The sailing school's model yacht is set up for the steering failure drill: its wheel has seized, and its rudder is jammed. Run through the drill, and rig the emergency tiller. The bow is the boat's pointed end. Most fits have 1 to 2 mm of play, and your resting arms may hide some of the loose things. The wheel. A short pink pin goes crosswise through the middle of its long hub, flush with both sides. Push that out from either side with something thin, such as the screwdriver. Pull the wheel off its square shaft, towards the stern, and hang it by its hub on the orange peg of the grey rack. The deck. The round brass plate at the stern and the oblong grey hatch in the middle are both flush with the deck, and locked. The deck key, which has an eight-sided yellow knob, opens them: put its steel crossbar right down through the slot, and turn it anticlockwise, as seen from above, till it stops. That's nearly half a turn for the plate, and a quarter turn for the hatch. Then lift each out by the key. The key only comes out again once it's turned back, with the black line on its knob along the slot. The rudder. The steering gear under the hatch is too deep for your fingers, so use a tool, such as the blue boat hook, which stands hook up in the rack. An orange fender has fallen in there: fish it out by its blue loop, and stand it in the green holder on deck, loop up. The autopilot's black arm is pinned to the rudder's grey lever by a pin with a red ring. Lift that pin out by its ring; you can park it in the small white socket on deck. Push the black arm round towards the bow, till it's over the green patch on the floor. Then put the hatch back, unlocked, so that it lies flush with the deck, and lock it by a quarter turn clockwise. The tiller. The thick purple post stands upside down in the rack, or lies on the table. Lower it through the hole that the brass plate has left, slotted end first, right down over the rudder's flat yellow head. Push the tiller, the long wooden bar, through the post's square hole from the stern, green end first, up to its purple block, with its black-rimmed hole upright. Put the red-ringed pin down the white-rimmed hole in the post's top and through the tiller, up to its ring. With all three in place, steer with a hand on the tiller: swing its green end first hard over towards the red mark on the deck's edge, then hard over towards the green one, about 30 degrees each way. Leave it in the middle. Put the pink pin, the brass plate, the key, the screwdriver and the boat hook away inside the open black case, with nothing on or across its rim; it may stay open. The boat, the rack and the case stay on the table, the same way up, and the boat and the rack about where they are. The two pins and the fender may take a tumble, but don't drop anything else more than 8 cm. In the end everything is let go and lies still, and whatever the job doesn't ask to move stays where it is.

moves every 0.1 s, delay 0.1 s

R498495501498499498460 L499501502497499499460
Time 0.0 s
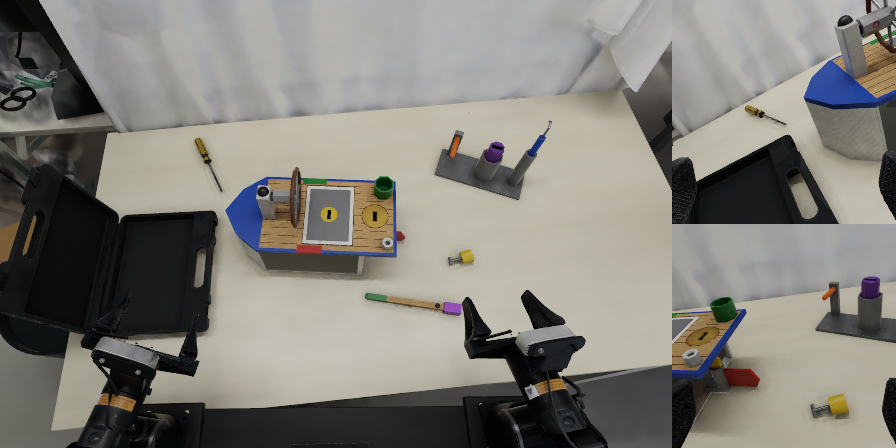C563 R564666299480525595597517517100 L430664295511525596592535480099

R496490502496497496460 L499501504493498498460
R490477508492492490465 L498503509485496496460
R484467513488489486484 L497501514479494494479
R477462522486484482495 L496503521475491493492
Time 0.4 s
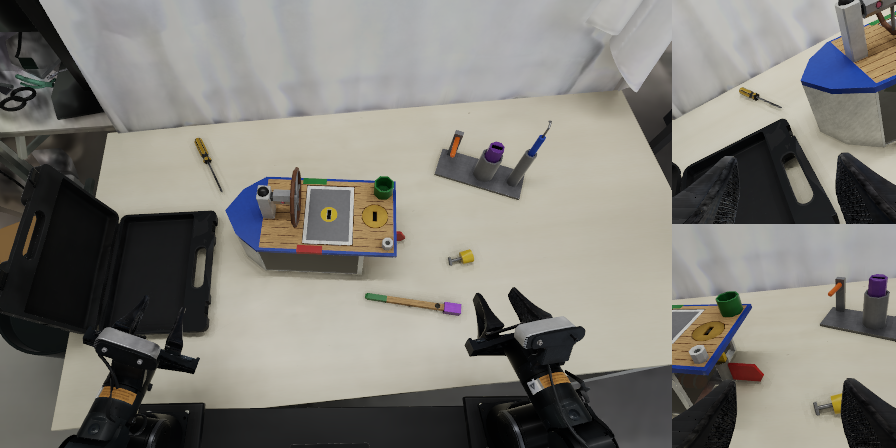C563 R560660301475534591597512522051 L429666297508540591593530479045

R473463528486482480500 L496507525474489492500
R468470536487479481500 L495513528473488493500
R464475540487477483500 L495517530473487494500
R458481546488474486500 L494515536477486496500
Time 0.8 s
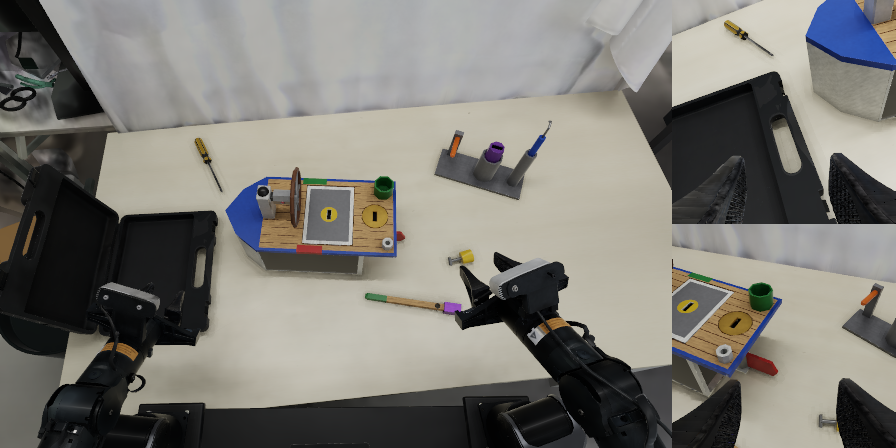C563 R549649311466553578590495543050 L427671305502566575598515484045

R455485551489473487500 L495512542480485497500
R452493555492472489500 L496505552486486497500
R449498556493471492500 L497500558489486497500
R447506556495469494500 L498494567494487497500
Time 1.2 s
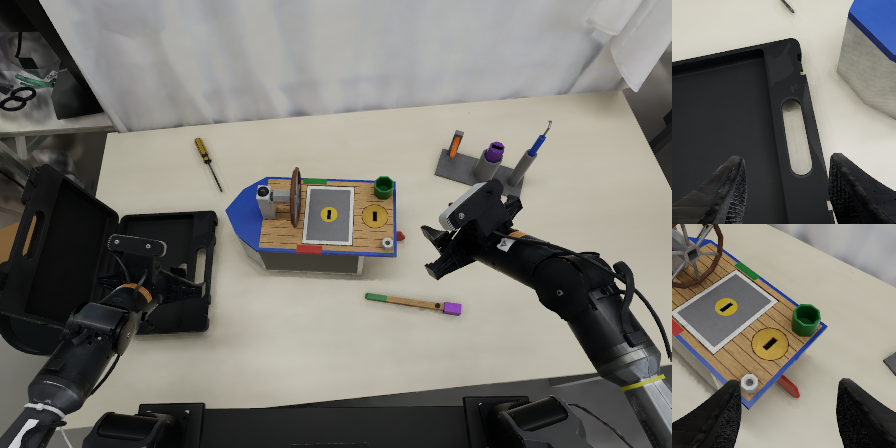C563 R536645327456565561575490565050 L425675318495580560599510496045

R447511555497469496500 L499491573498487498500
R446518553499468499500 L498493578501487498500
R446523552501469501500 L498497579502487498500
R447530548503469504500 L498504579502487498500
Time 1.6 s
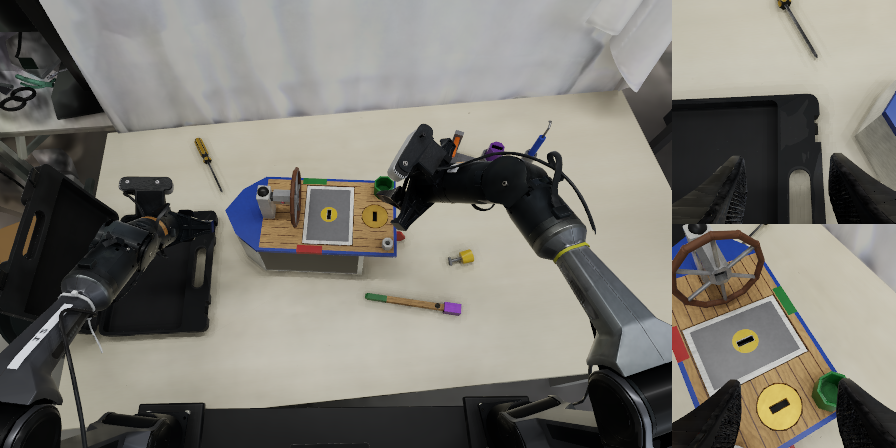C563 R518651345442570541548490587050 L423674342489582555599507510045

R448534545504470505500 L497510579502487498500
R453536538505472507500 L496517577503486498500
R457535532506475508500 L495523574503486498500
R469526520505481507500 L493530571504486498500
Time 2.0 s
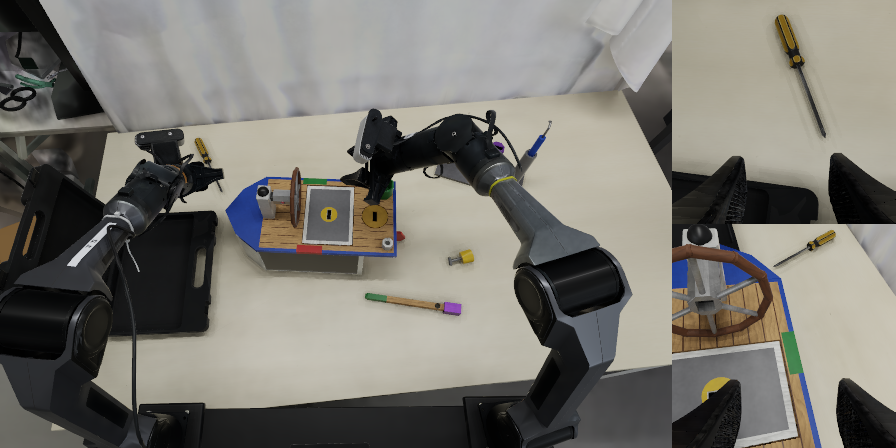C563 R502664361428566523520488597050 L422680368482582555597505524045

R477517512504486506500 L492535568504486498500
R487506504503492504500 L491541562504486498500
R492499501502495502500 L490544557505486498500
R495496498501497502500 L491538543504489499500
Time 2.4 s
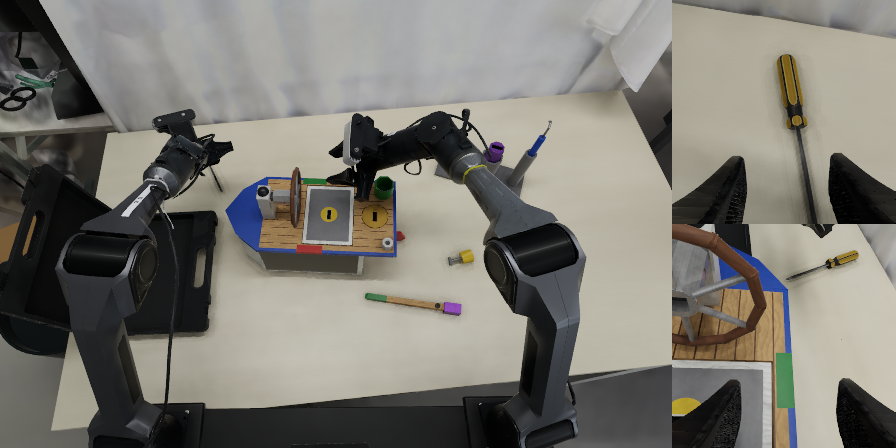C563 R495671365423562515507485599050 L419697392475580554592502540045

R497496498 L491531533504491499500
R498498498 L493516520503494500500
R498498498 L495505512503496500500
R498498498 L497497506502498500500
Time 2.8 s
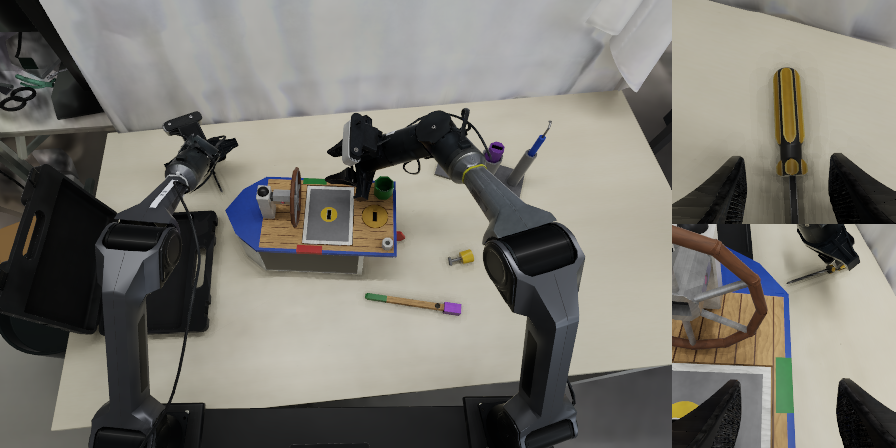C563 R495670365422561514506485599050 L417707399471579554589501546045

L498494504
L498494504
L498495503
L498495503
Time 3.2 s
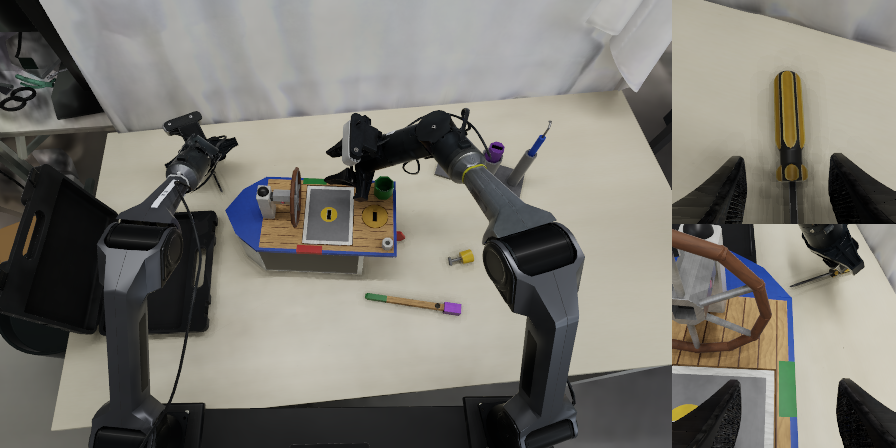C563 R495670364422561514505485599050 L416707400471579554588500547045

L499496502
L499497501
hold
hold
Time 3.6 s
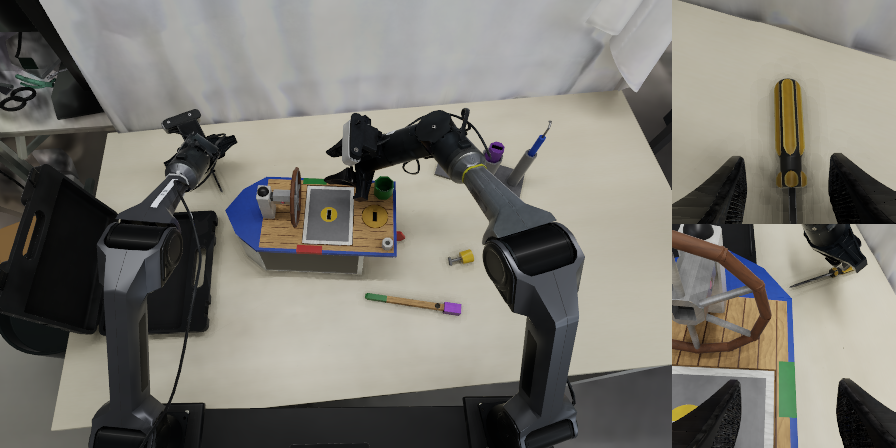C563 R495670364422560514505485599050 L416706401471578555588500547045

hold
L499502503
L499504505
L496509511
L495515514
L494518515
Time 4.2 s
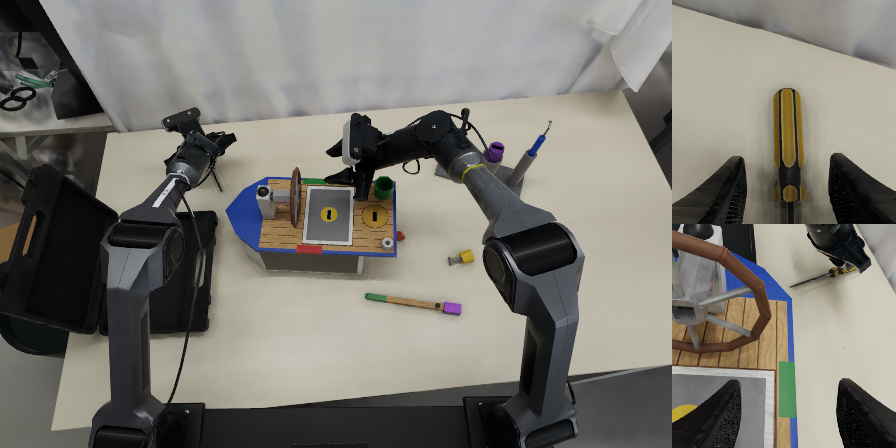C563 R495670364422560514505485599050 L415707403470578555588499548045

L495518514
L496516511
L497514509500501500500
L498510507
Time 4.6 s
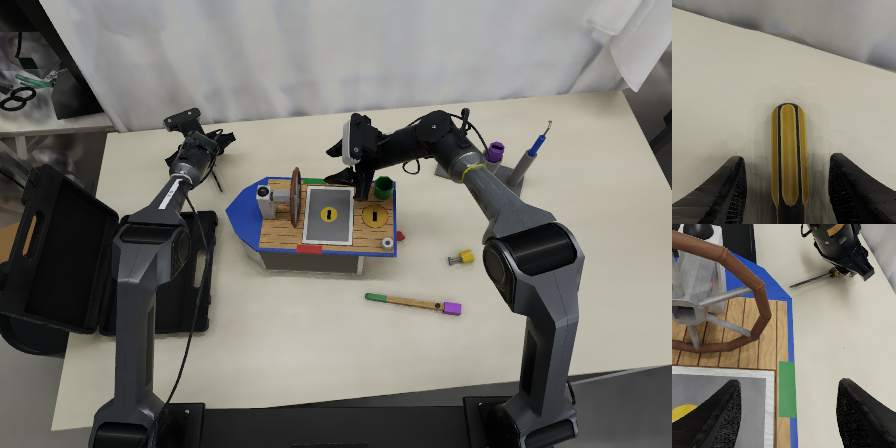C563 R495670364422560514505485599050 L412713408470578555588500548045

L499508506
L500505504
L501502502
hold
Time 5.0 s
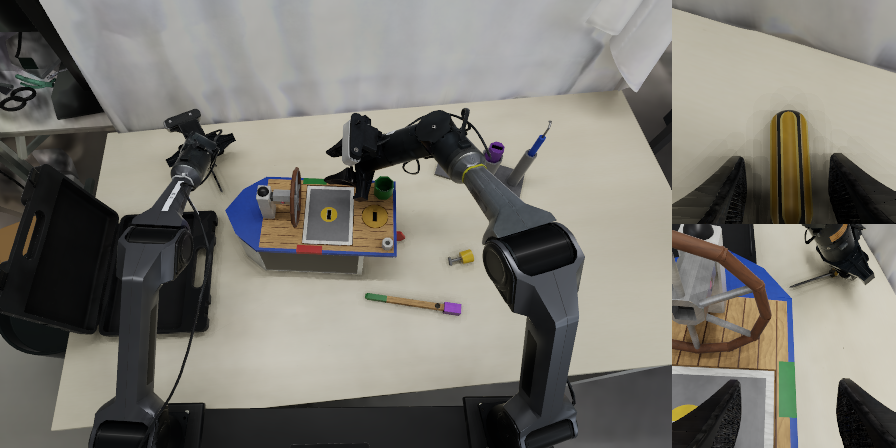C563 R495670364422560514505485599050 L412715410470578555588500548045

hold
L501501500
L502502500
hold
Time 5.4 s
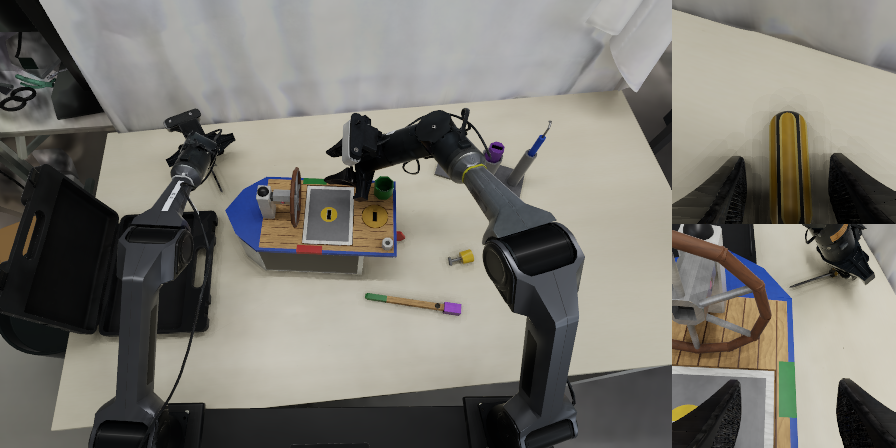C563 R495670364422560514505485599050 L412715410470578555588500548045

hold
L501500500500501500460
L500500500500500500460
L500500500500500500471
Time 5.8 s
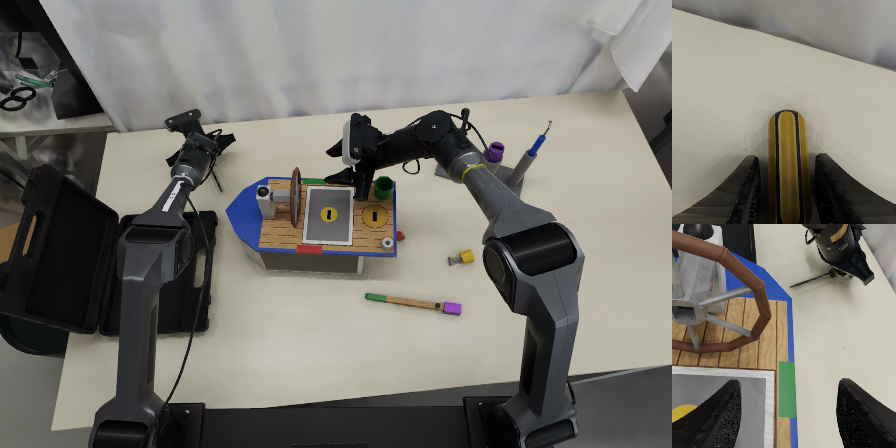C563 R495670364422560514505485599050 L412715410470578555588500547025

L500500500500500500480
L500500500500500500480
L501500500500500500480
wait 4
L500496500
L500492500
L502483499
L503473499
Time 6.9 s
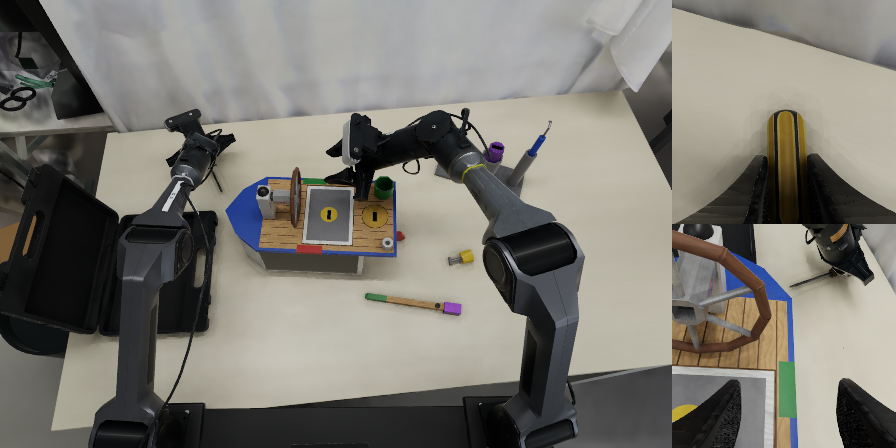C563 R495670364422560514505485599050 L412715409470578555588500547020

L511455498501502498490
L518439498503504497490
L527426494503507496490
L534422489503508495490
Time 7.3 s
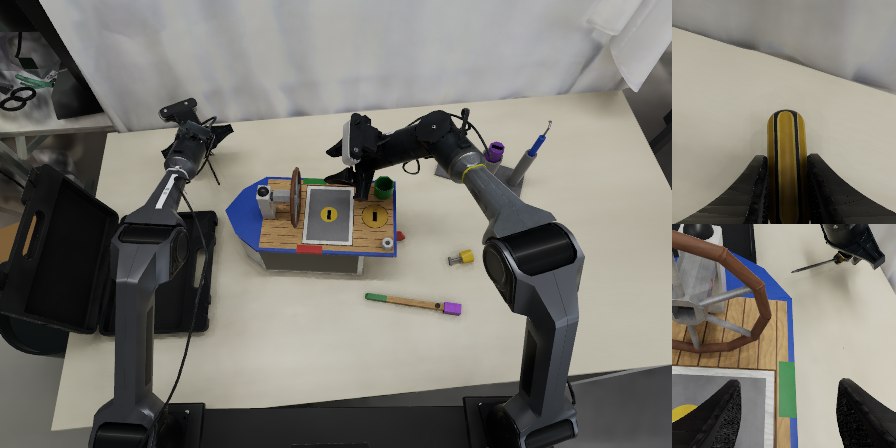C563 R495670364422560514505485599050 L414703409473579555589498546020

L540431484501510495490
L544439481501512494490
L551454480500514493490
L557464481500516492490
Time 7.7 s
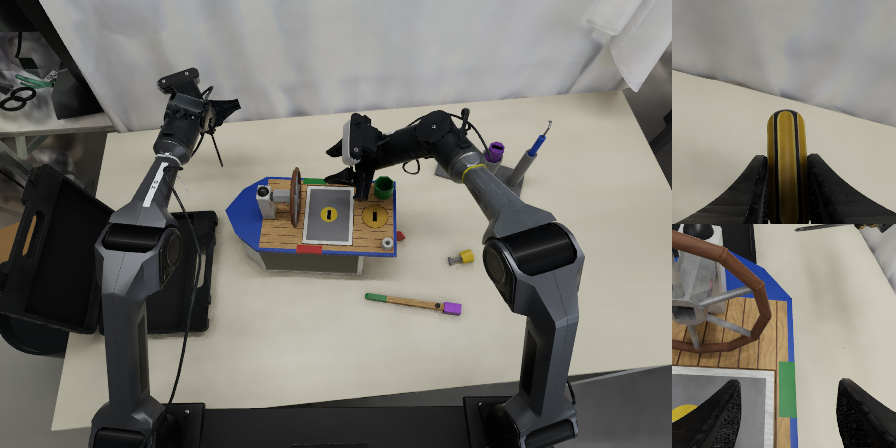C563 R495670364422560514505485599050 L427680406484579560593491536020

L566478483501518491490
L573488484501519490490
L578494484502519488490
L581496484504519487490
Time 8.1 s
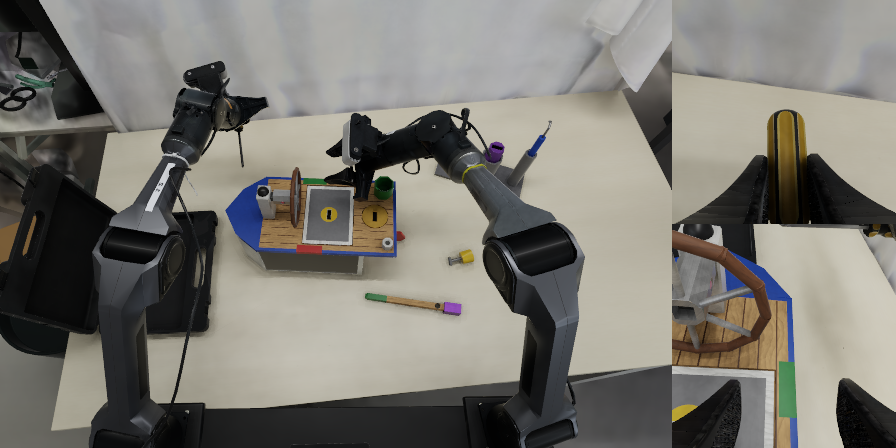C563 R495670364422560514505485599050 L448675401504580560596481519020

L571494483505517488490
L561492483505514489490
L539491484505509492490
L523490485504505495490
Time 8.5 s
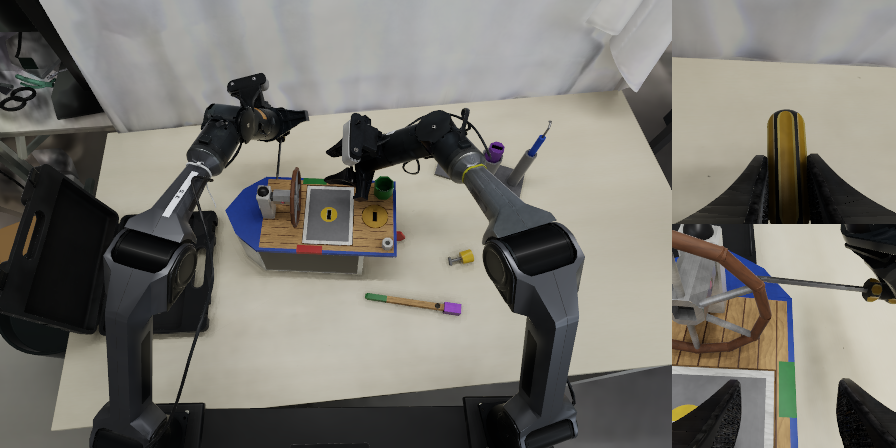C563 R495670364422560514505485599050 L471676396525577559595468501020

L510490488504502497490
L504490492503501498490
L501490496503500499490
L501491499503500499490
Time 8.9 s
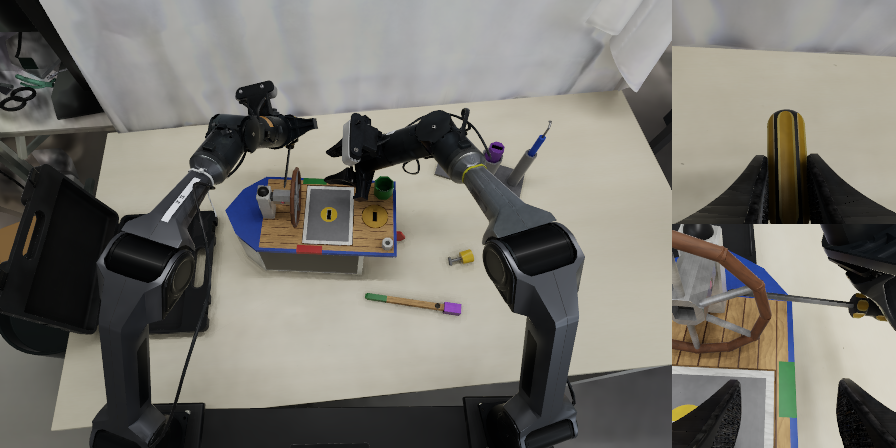C563 R495670364422560514505485599050 L475676392529575559594466498020

L501491500503500499490
L501492501503500499490
L501492501503500499490
L501492501
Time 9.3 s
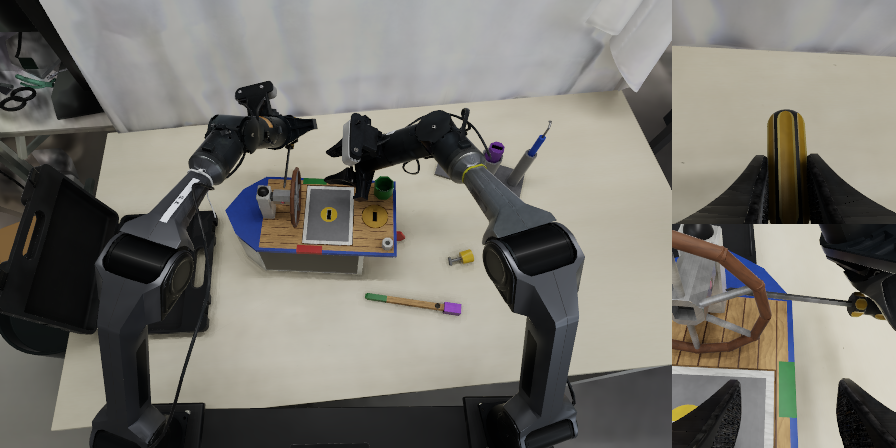C563 R495670364422560514505485599050 L475675392529575560594466498020

L501493500
L501495500
L501498500
hold
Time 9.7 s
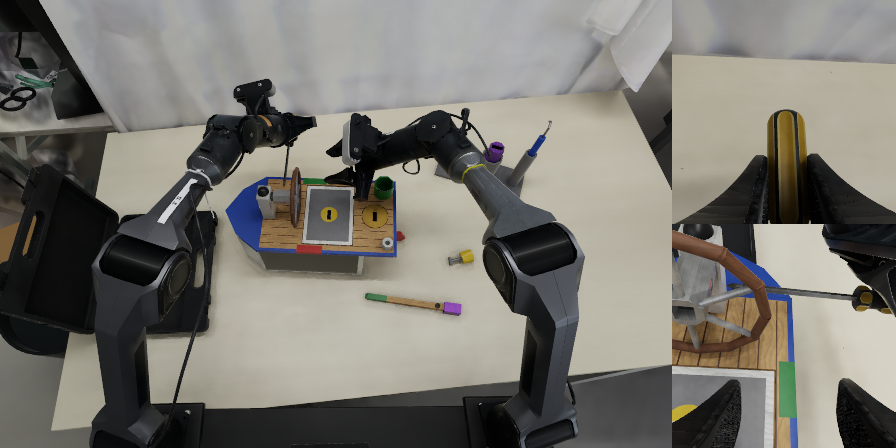C563 R495670364422560514505485599050 L475673392529573561594465497020

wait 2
L501501499
L500501498
L501502496499500500490
L501503495498499500490
L501502496
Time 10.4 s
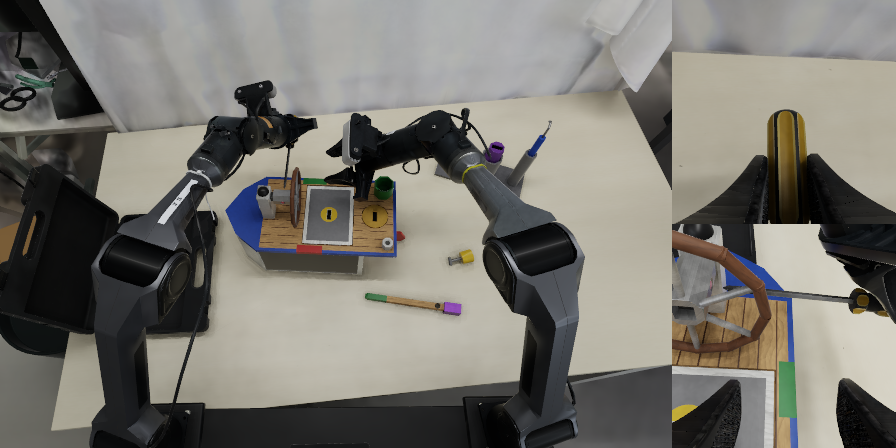C563 R495670364421560514505485599050 L475674391529574561594465497020

L500502496
L499501497
L498501499
hold
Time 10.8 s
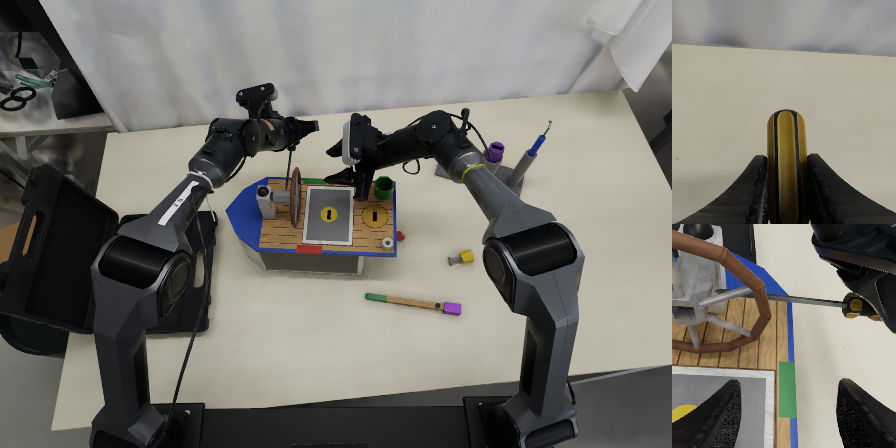C563 R495670364421560514505485599050 L476675390530574560594465497020

hold
hold
hold
L499500499
L499499498
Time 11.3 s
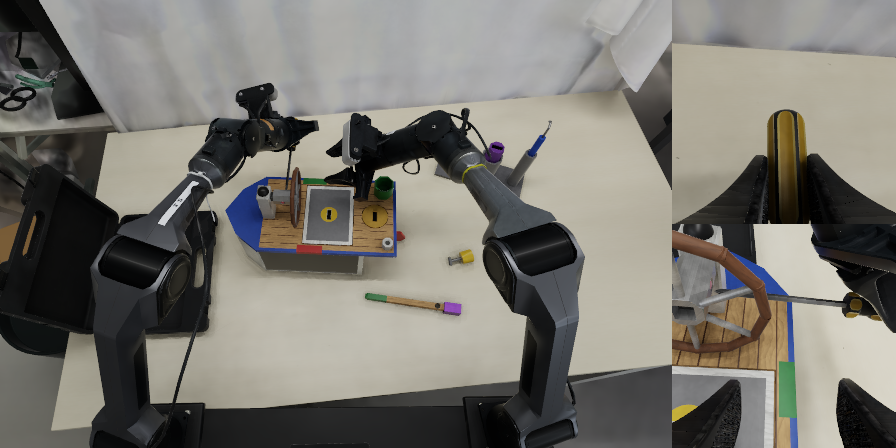C563 R495670364421560514505485599050 L476675390529574560594465498020

L499500495
L499500492
L500500491
L500500490
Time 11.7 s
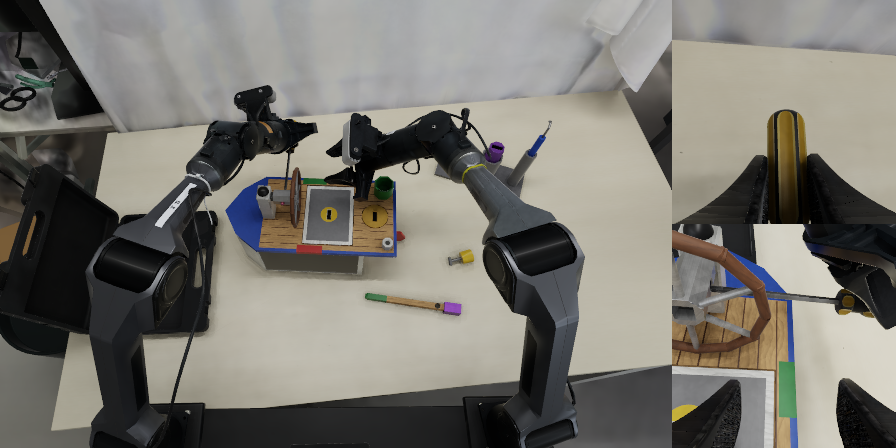C563 R495670364421560514505485599050 L475674388529574560594465498020

L501502489
L501502489
L500501491
L500501491
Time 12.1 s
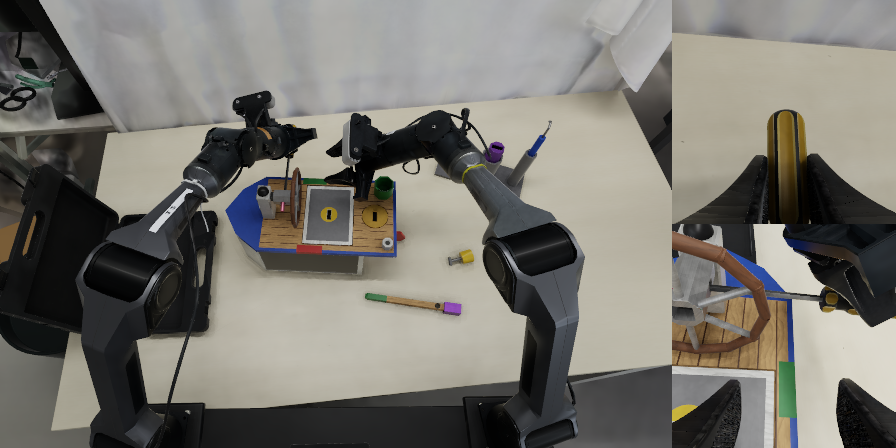C563 R495670364421560514505485599050 L475674385529574560594465498020

L501502494
L501502496
L501501498
L501501498
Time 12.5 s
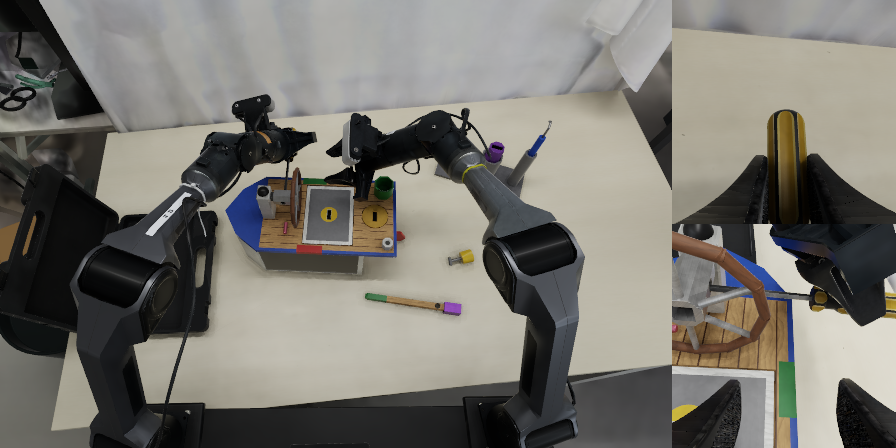C563 R495670364421560514505485599050 L475674383529574561594465498020

L501502499
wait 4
L500501503
L499501506
L499501514
L500501521
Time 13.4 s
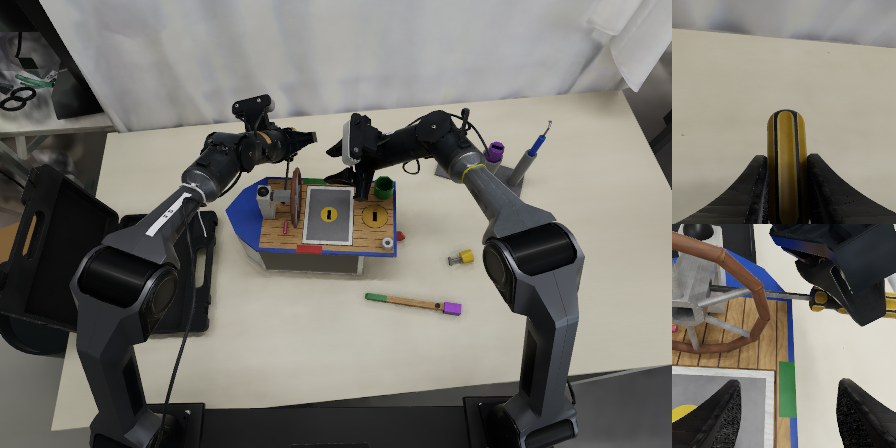C563 R495670364421560514505485599050 L475674384529574561594465498020

L500501524
L500502525
R500500500500500500468 L500502527
R500500500500500500468 L499502528
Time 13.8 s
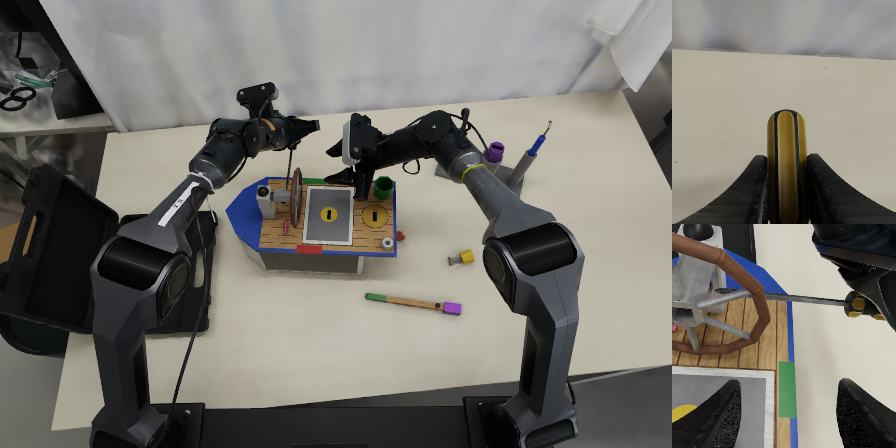C563 R495670364421560514505485599043 L477674391530573561594465497020

R502500500499500500482 L492501526
R504499499 L486501523
R504497495498500502500 L464499515498498502490
R504496491497499503500 L445496508498498503490
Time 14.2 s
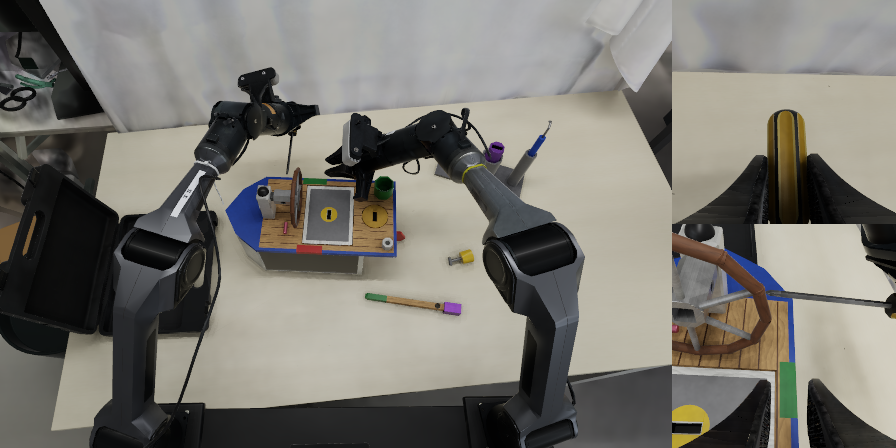C563 R494670364421560513505485599019 L475674400529574561594465497020

R502492486495499505500 L429495500498497503490
R499487482496499505500 L421492493499496503490
R493482479496499506500 L420496487500495504490
R489480476496499506500 L423500485501493506490
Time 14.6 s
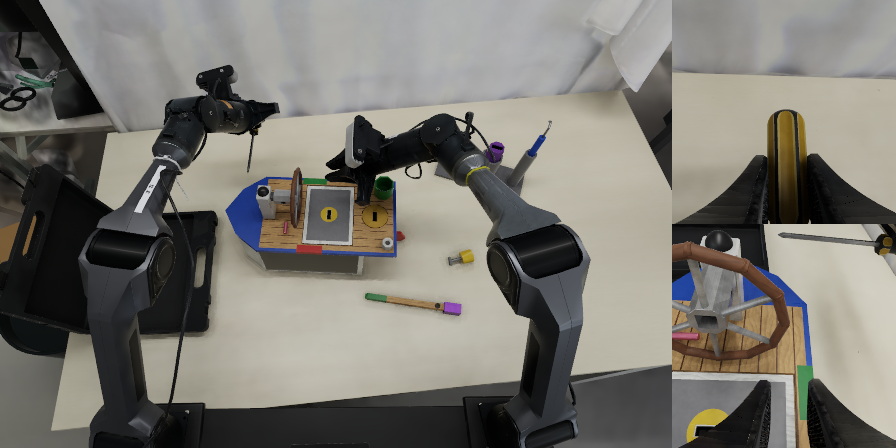C563 R495668361419558510506491599019 L453673398524576560595468502020

R484478473495498506500 L426510482501491508490
R479477470494498506500 L428517481501489510490
R480480472494498506500 L430527477501489513490
R484483476495499505500 L431533474501489516490
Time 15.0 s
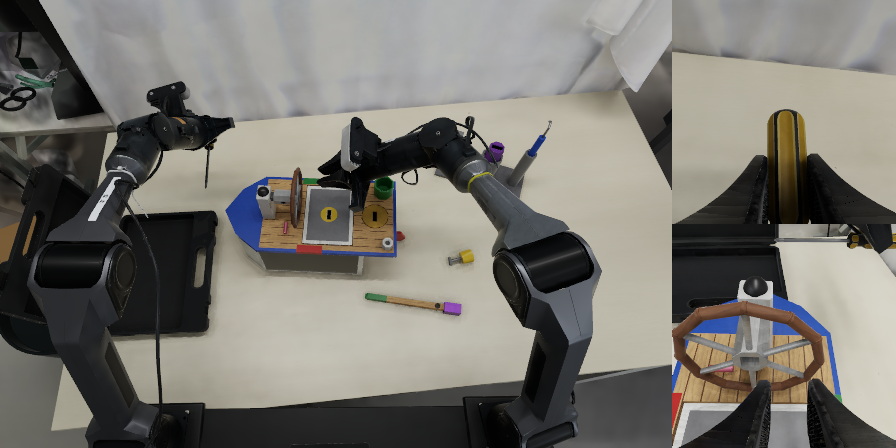C563 R489661352415553506505497600019 L426678389509578561597479514020

R491489484496500503500 L438536466502491516490
R495493489497500502500 L444537460502493515490
R498495494 L454534452502497512490
R499496495 L462531446502500509490
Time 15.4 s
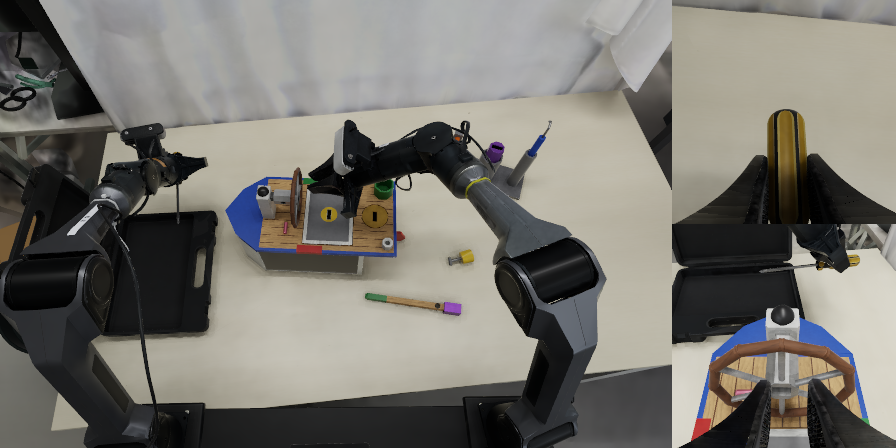C563 R487659349414551504505500600019 L410690376492579561598494521020

R500497495 L471528439501502506490
R500497496 L477526435500503504490
R500497496 L484523434500503503490
R499496496 L490521435499503501490
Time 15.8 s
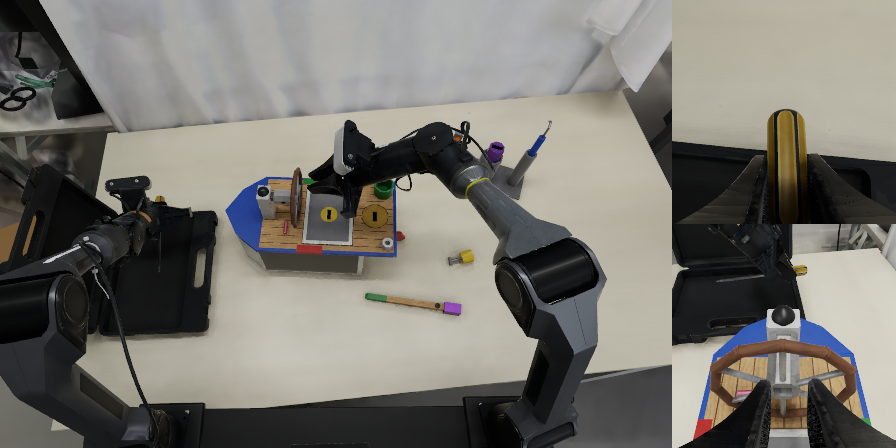C563 R487659349414551504505500600019 L402699354488579561598501518020

R499497496 L495522449499503498490
R499498497 L498524462499503497490
R500500498 L500525479500502498490
L499527490
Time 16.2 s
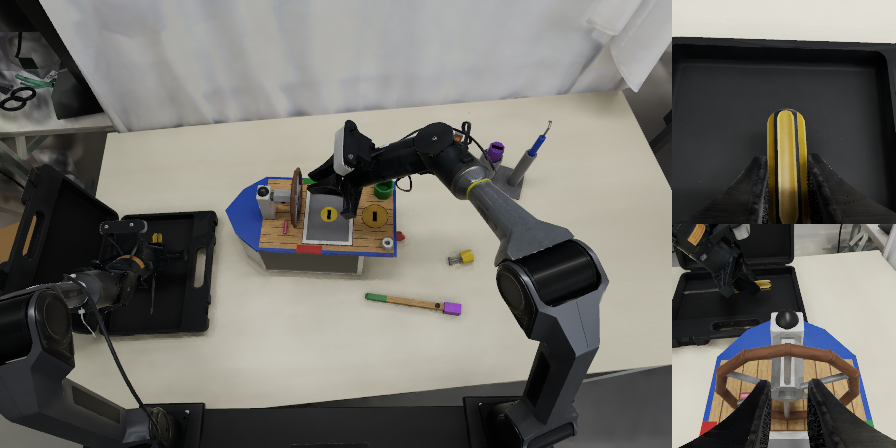C563 R487658348414550504505500600019 L402706337492579560599500514020

L497523496
L496518498
L496511498
L496508497
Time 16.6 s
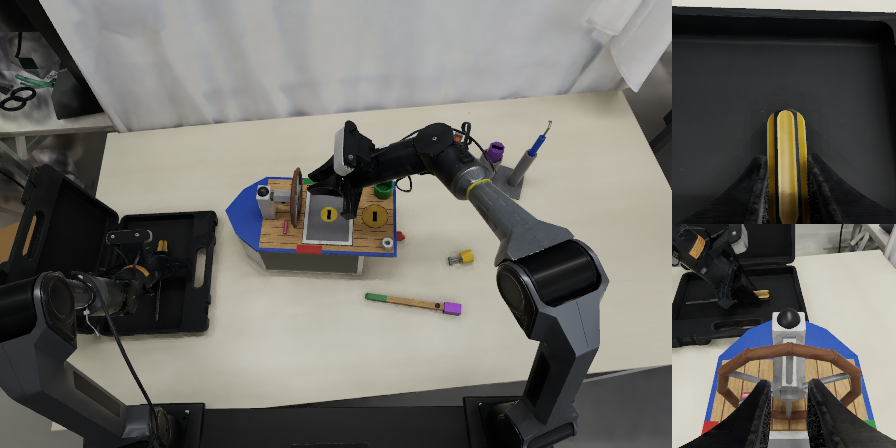C563 R487658348414550504505501600019 L403712336493579561599499513020

L497507496
L497506496
L497506496
L497507496
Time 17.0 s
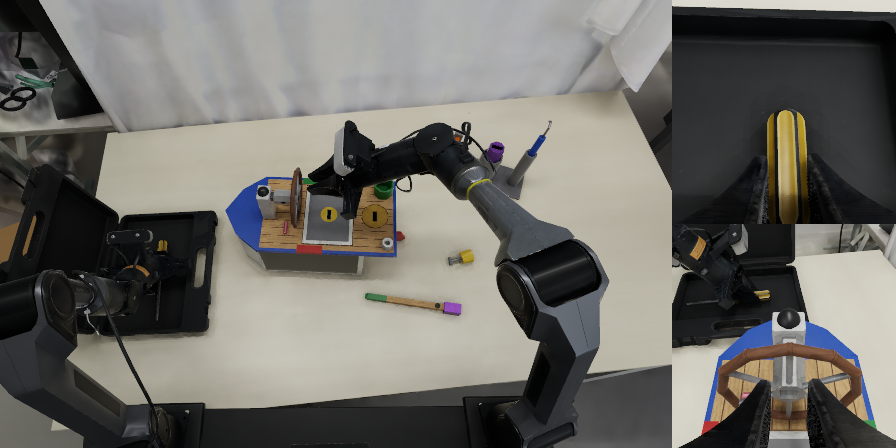C563 R487658348414550504505501600019 L403712336492578562599499513020

L497506496
L498503497
hold
hold
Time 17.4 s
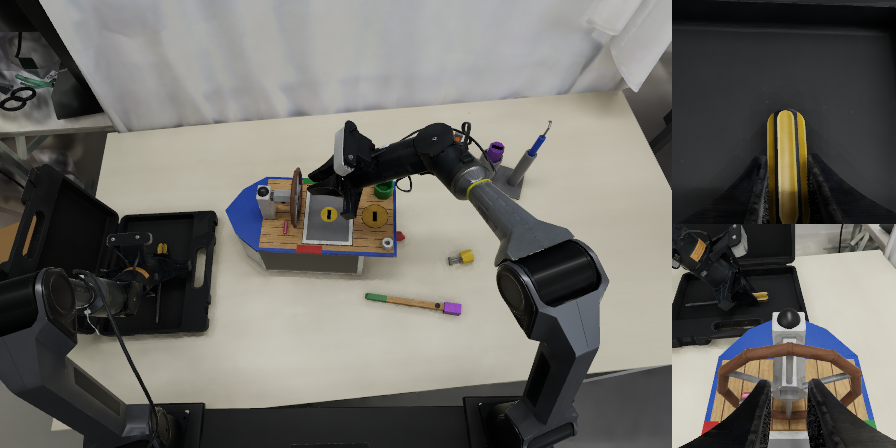C563 R487658348414550504505501600019 L402713335492579560599499514020

hold
R496502501 L500500500500500500514
R493504501 L500500500500500500514
R486508503 L500495501500500500511
R479513505500502500500 L500489501
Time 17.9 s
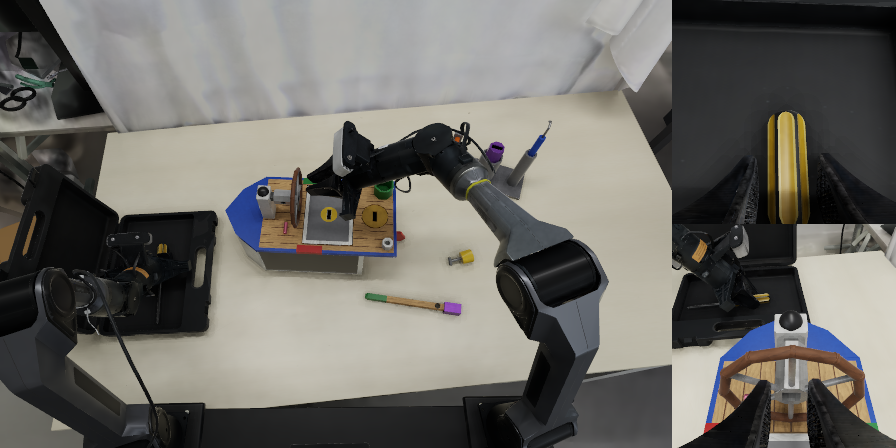C563 R486659347413550503504501600019 L402713335492579560599499514033

R477516507500503500500 L500478500
R478517508500503499500 L500469500
R483513508 L500471500
R486510508 L499476502
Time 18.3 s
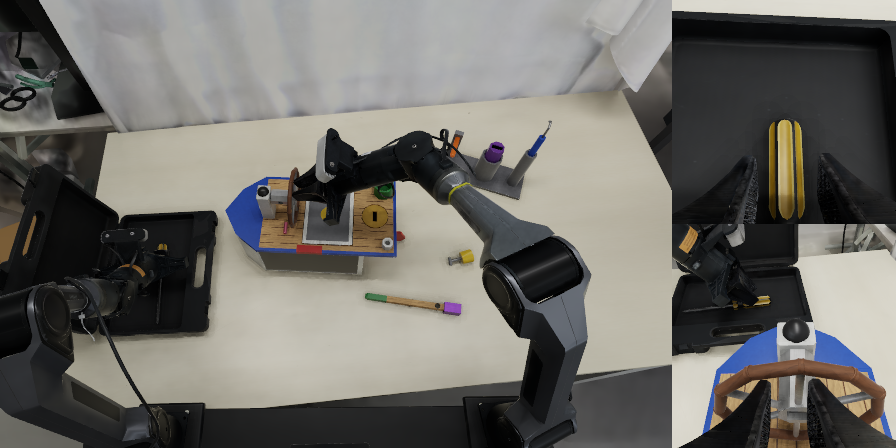C563 R480663347414550503505501600019 L402707335492579560599499515033

R492506507 L498485503
R495504506 L498491503
R497503506 L497494503
R497502506 L497494503
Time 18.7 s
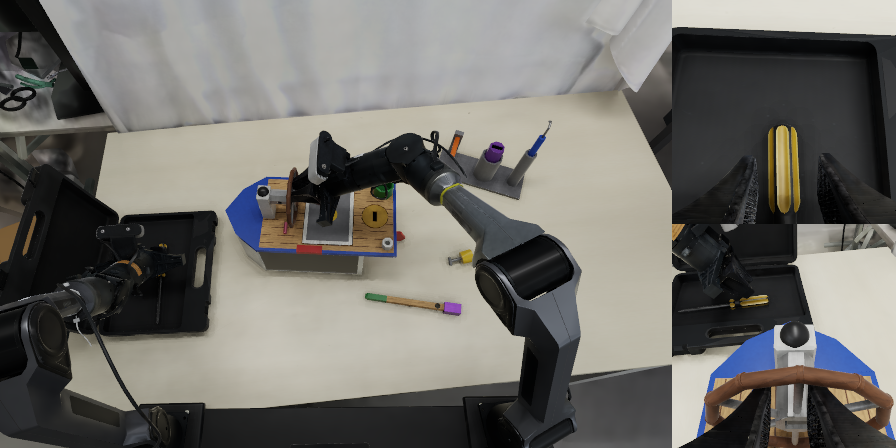C563 R477664347414551504505501600019 L403704334493580560599499514033

R497502505 L497494504
R498502505 L498495504
R498502504 L498496503
R499501503 L499497502
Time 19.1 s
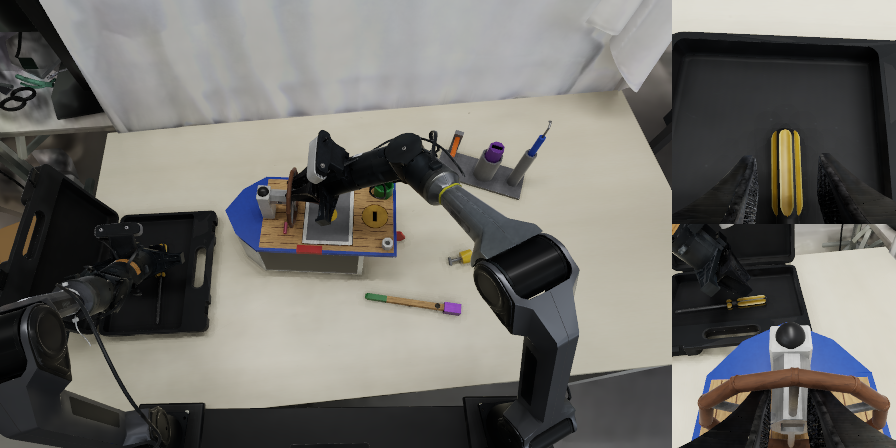C563 R477665348414551504506501600019 L402703335492580560599499515033

R500501501500501500481
R500500500500501500481
R500500500500501500495
hold
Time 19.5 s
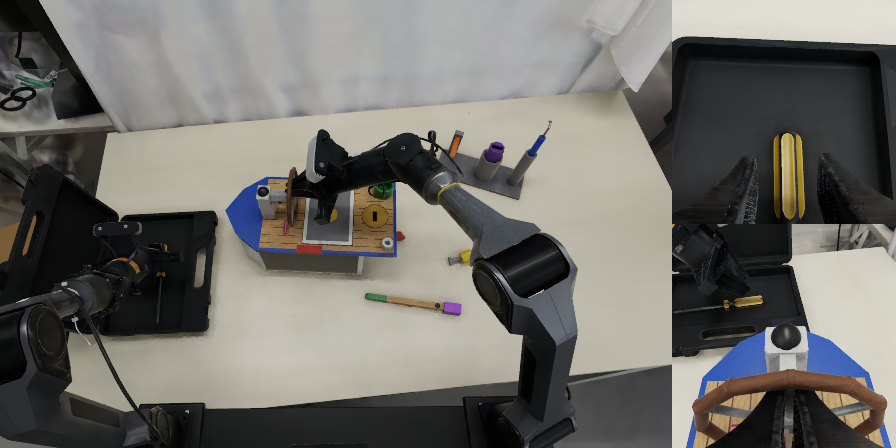C563 R477665349414551505507501600005 L402702335492579560599499515033

hold
hold
hold
hold
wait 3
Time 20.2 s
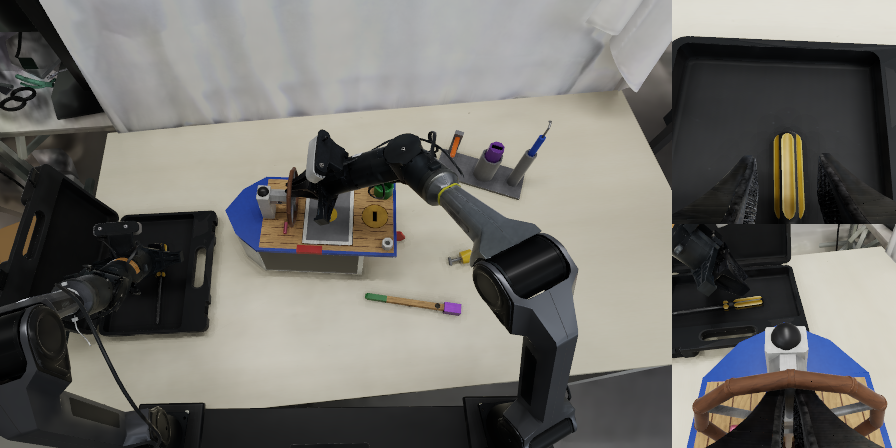C563 R477665349414551506507501600005 L402702335492579560599499515033

R503500500
R506500500
R512501500
R517501500
R521501499
R524501498
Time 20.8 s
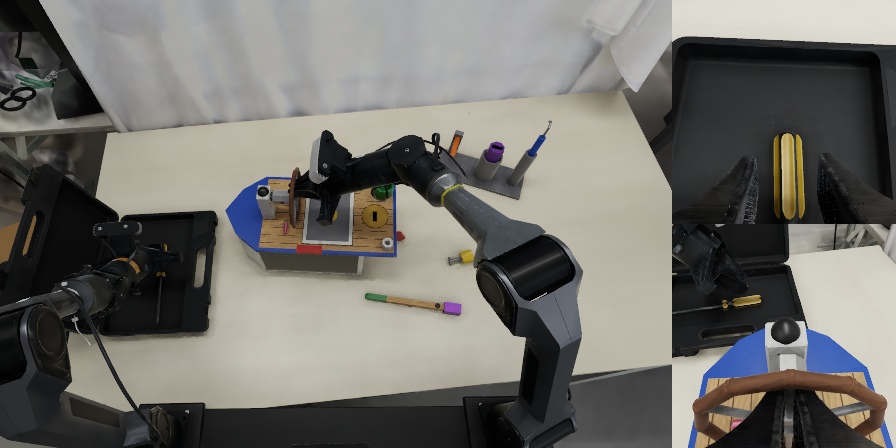C563 R479665349414551506508502600005 L402702335492579560599499515033

R525501498
R525501498
R521501498
R518501499
